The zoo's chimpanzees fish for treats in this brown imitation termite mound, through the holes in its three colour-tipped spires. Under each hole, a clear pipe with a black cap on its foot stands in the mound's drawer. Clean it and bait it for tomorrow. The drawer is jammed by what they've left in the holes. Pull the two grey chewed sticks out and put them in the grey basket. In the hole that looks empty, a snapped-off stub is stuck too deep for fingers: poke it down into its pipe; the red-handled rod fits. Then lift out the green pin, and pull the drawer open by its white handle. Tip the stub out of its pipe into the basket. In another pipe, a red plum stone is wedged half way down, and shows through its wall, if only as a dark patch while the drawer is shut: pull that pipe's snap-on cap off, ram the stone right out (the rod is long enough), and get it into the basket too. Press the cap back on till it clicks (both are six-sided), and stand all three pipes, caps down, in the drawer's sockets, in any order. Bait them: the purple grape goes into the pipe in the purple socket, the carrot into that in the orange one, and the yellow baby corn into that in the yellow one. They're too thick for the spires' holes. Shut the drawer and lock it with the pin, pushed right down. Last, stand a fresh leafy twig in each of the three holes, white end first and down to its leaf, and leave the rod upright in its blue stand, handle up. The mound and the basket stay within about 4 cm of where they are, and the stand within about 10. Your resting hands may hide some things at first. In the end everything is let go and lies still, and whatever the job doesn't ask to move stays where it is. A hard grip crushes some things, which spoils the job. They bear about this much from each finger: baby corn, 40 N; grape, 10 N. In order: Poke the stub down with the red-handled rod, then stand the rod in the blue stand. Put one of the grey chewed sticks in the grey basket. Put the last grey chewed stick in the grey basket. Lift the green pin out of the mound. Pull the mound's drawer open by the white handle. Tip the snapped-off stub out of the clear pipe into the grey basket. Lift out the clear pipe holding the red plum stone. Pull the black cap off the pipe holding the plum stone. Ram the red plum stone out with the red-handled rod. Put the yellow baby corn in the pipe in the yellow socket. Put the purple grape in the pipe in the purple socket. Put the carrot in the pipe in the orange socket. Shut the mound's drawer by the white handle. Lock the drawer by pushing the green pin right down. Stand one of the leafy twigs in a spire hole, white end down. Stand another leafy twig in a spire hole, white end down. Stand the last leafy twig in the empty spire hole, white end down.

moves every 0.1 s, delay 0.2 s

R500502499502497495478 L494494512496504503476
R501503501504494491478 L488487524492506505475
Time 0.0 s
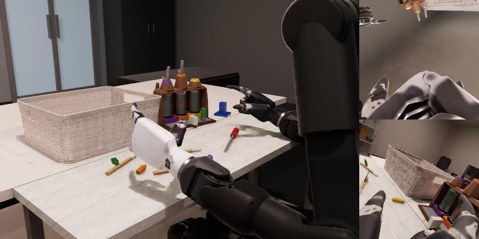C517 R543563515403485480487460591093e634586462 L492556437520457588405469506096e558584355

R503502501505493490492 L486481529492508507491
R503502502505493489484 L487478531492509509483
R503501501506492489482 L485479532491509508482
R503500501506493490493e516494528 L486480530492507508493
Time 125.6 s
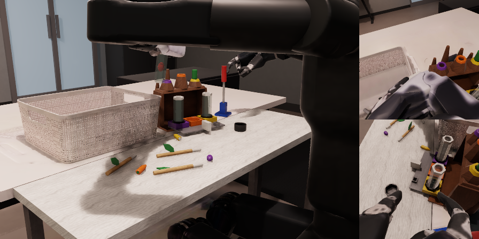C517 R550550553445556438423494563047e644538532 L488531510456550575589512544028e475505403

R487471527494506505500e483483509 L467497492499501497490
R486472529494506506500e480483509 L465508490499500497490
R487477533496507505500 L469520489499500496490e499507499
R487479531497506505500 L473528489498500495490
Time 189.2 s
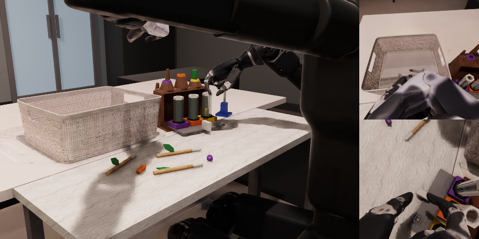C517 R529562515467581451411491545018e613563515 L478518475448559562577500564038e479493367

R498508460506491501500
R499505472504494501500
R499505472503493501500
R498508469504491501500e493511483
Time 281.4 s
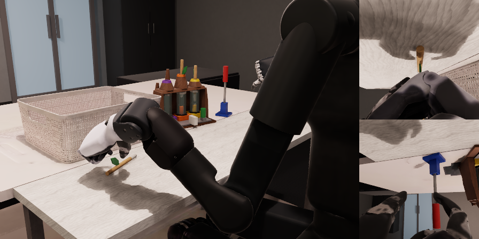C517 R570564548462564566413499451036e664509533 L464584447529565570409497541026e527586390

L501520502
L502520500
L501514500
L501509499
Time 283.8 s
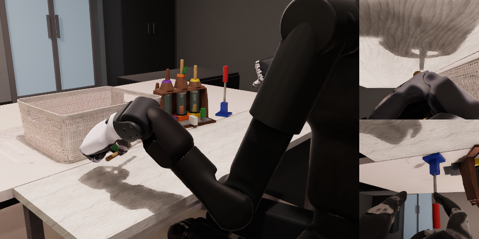C517 R570564548462564566413499451036e664509533 L465583448530564571409497542008e527586393

hold
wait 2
L504494505500505506498
L508487509501511512498
L509483511502514516498
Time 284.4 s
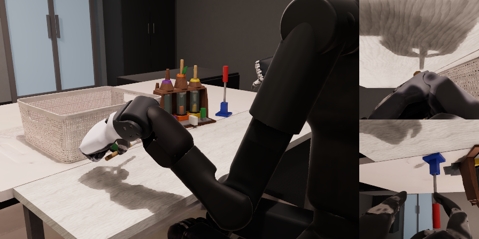C517 R570564548462564566413499451036e664509533 L464582448530564571409496542008e527586392

L509484510501513516498
L509484511501512515498
L510483512501513515498e491496480
L510481515501513516499e487494481
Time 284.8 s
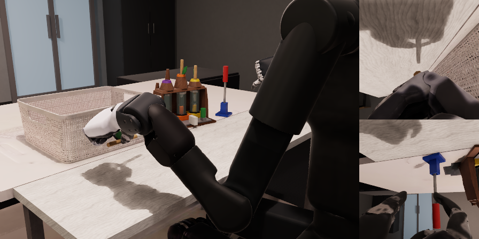C517 R570564548462564566413499451036e664509533 L467575452528568568420478555008e526585389

L510480516500514517499
L512479520500514516499
L512477523501513516499
L512475526501513517499
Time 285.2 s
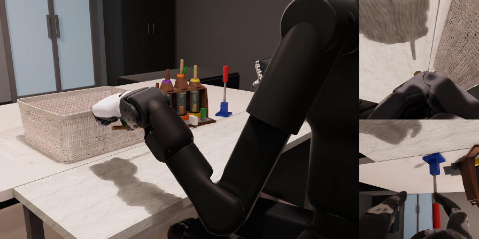C517 R570564548462564566413499451036e664509533 L470568457524573564436462567008e522583385

L512474527500513517499e477487503
L512473529500513517499e473484503
L512474530499513517499
L513473532499513517499
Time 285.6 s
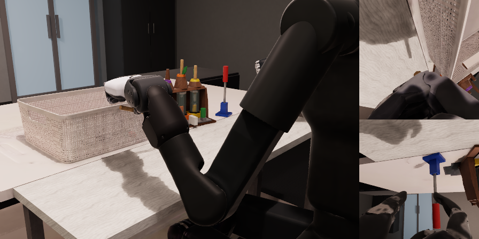C517 R570564548462564566413499451036e664509533 L475559467518578560458451576008e515580387

L514471534500513517499
L514469536500513517499e467472513
L514469536500512517499e464467512
L513470535498512518499
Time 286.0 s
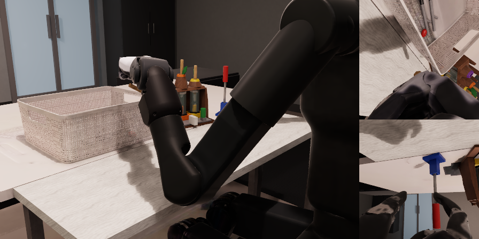C517 R570564548462564566413499451036e664509533 L480550479510582557483445582008e506573392

L513470535499512517499
L515468536500513517499
L515468536500513517499e471457522
L515469537499513517499e471452520
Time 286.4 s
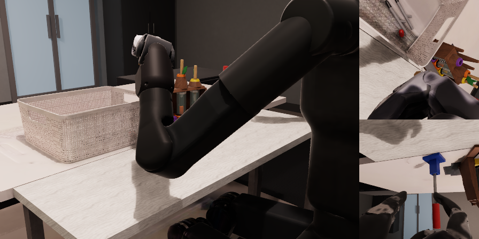C517 R570564548462564566413499451036e664509533 L484539491499584554507446584008e495562399

L513471535498512518499
L512471534499512518499
L514472534499513517499e485453525
L513476534498513516499e486450523
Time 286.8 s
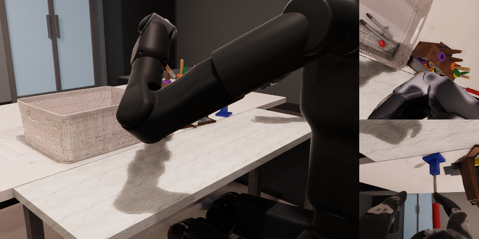C517 R570564548462564566413499451036e664509533 L489530503491584554529451582008e487549407

L511479533497513517499
L507483532497512517499
L507485531497512517499
L506492529496512518499
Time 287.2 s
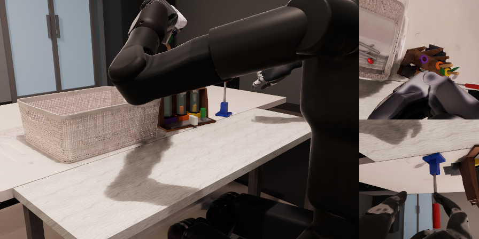C517 R570564548462564566413499451036e664509533 L494521518482582555555462574008e482529417

L504497529495512518499
L501506527494512517499
L498511526494511517499
L501508516495507510499
